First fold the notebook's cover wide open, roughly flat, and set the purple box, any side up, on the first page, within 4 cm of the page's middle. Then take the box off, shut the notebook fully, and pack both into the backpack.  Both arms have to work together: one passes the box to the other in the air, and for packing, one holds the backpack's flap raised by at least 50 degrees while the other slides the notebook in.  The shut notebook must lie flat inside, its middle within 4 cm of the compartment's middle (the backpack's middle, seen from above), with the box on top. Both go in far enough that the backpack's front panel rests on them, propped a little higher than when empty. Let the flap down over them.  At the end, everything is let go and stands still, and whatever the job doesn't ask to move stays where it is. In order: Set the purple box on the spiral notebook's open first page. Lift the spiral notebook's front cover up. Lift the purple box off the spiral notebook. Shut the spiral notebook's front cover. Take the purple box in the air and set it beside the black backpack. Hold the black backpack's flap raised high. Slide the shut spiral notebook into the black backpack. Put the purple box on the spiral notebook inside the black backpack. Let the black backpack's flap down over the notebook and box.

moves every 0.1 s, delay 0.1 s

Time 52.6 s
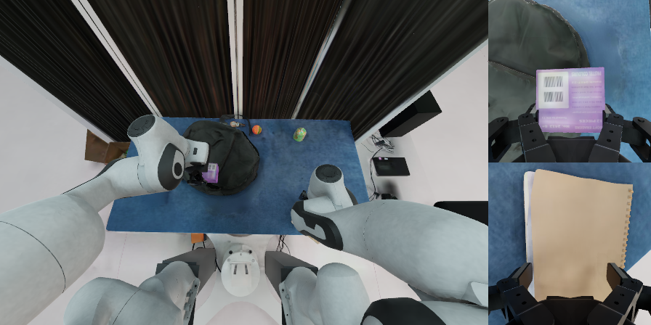C569 R578704274522596480576471442085e552549220 L463670304526597499493500400058e431546207

R504481502494500488500
R506479503494500486500
R506477502494500485500
R506477502493500485500
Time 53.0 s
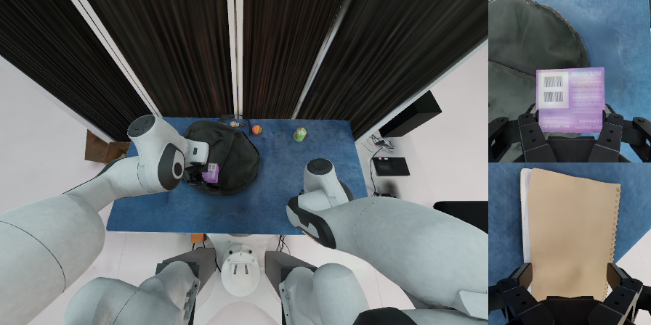C569 R579700273529592473573460445085e549549219 L463670304526597499493500400058e431546207

R506477500493499485500
R506478499494499486500
R508479497495499488500
R510480495496500489500
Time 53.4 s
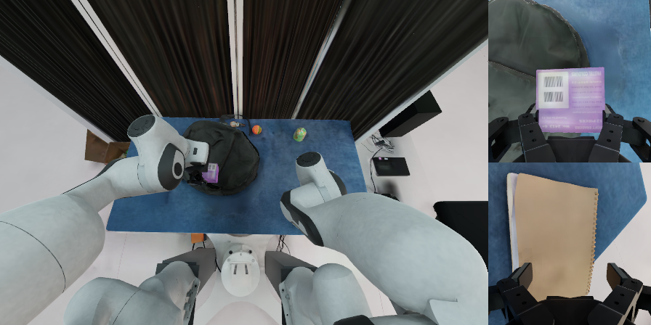C569 R580694272540585466568448449085e543550218 L463670304526597499493500400058e431546207

R511480494497500491500
R512480493497500492500
R508484496498499494500
R503489498499499496500
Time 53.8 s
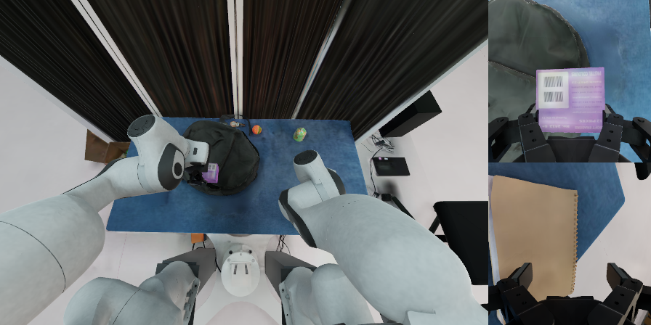C569 R584690270546580462563440451085e539550216 L463670304526597499493500400058e431546207

R500492500
R499494501
R498495501
R498495501
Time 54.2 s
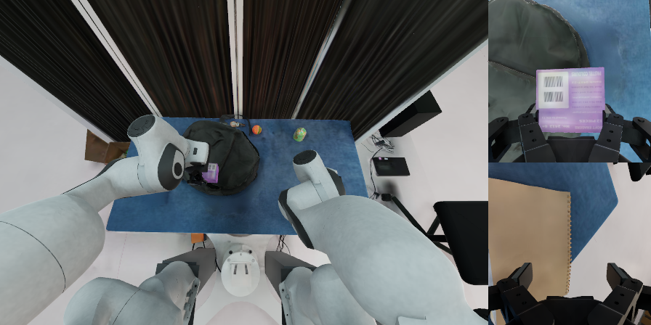C569 R585689270548579461562439451085e537551216 L463670304526597499493500400058e431546207

R498495501
R498495501
R498495501
R498495501
R498495501
R498496500
R499497500
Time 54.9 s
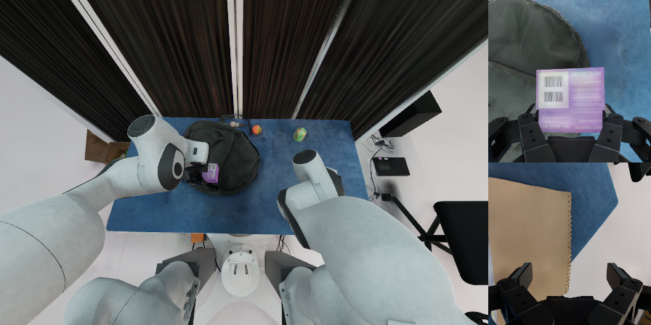C569 R585688270548579462563439452085e535551215 L463670304526597499493500400058e431546207

hold
R499501498
R499502498
R498502498
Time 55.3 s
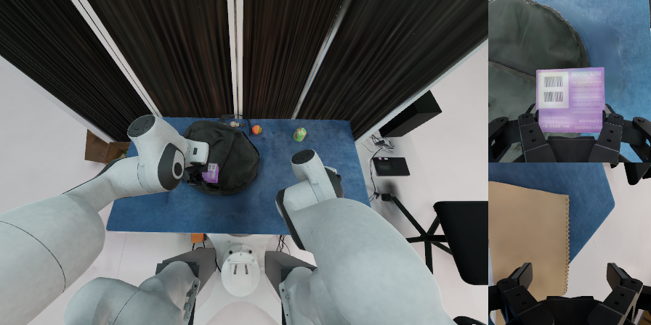C569 R585687270550578462562438452085e533552214 L463670304526597499493500400058e431546207

R498502498
R498502498
R498502498
R498502498
R499502498
R499502498
R500502498
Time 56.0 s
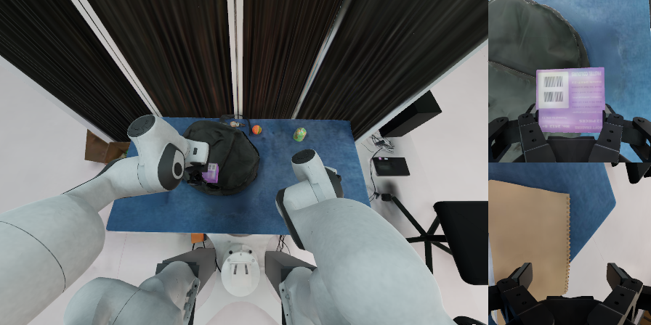C569 R585687270549579462562438452085e533552214 L463670304526597499493500400058e431546207

R500502498
R493512502505501507500
R486522506510502513500
R481531509515502518500
R478536509516502521500
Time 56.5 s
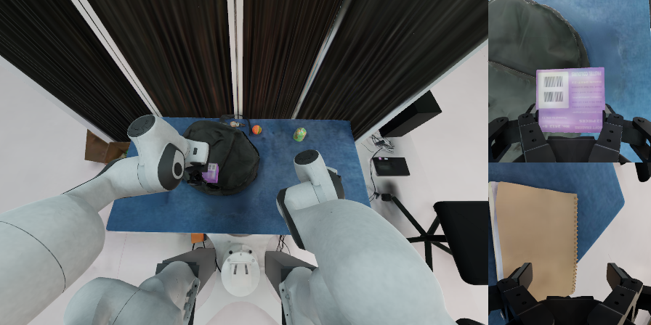C569 R583690272544583466565445448085e534551214 L463670304526597499493500400058e431546207

R476538507515503521500
R474538505513503521500
R476530503508503517500
R481527502505503514500
